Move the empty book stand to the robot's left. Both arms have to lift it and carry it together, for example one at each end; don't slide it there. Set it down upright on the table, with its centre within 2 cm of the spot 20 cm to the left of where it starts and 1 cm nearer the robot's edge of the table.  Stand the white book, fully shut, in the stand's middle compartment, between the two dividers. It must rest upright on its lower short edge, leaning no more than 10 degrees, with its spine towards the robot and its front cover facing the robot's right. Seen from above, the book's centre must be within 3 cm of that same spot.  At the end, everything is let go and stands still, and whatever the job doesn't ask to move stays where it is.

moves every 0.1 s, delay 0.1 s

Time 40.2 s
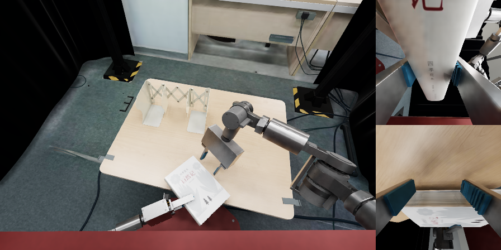C557 R524678317473594479561500421074e586599286 L506675285593502537501400502039e402627228 E500556

R507496499 L500491500
R503499501 L500497500
hold
hold
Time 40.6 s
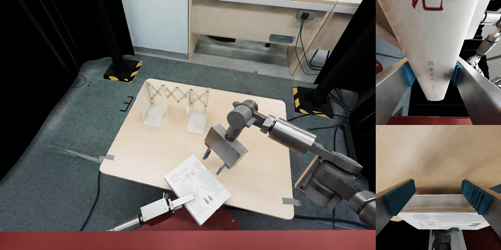C557 R526677317473594479561500421074e590599286 L506673285593502537501400502039e399626225 E500556

R504498498 L497496505503499504490
R508496497500501500500 L495493509505497507490
R510495498500503500500 L494493510505496508490
R507497499 L496496506503498505490
R507497498500502500500 L496495507503498505490
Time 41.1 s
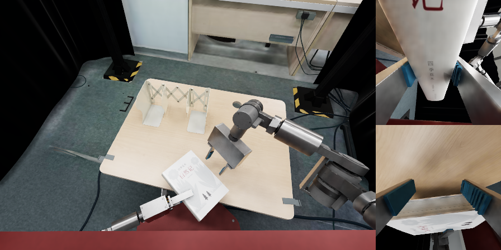C557 R529675316472594480559500419074e594600285 L504671288591508541511401496039e397626221 E500556

R509495498 L495493510505497507490
R511495498500502500500 L494492511505497508490
R507497498 L496496507503498505490
R507497498500502500500 L496495507504498505490
